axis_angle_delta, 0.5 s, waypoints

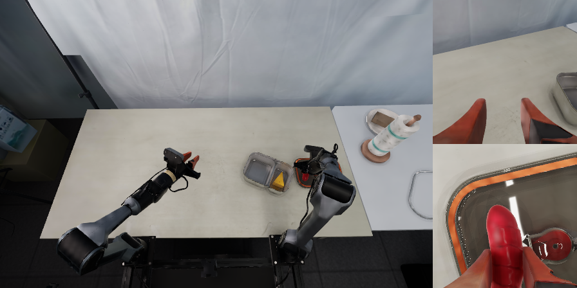R 335 -450 28, 19 -3 -98, -19 -98 0, 26. L 321 73 220, 76 -54 -36, -54 -83 11, 31. Camera -89 -26 1020, 50 0 -86, -1 -100 -1

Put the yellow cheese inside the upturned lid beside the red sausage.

right position: 0.0 0.4 -0.6; rotation: 0.99 -0.16 -0.02 0.5; gripper: 4.0
left position: -0.1 0.1 0.3; rotation: -0.83 0.39 0.41 2.5; gripper: 3.2
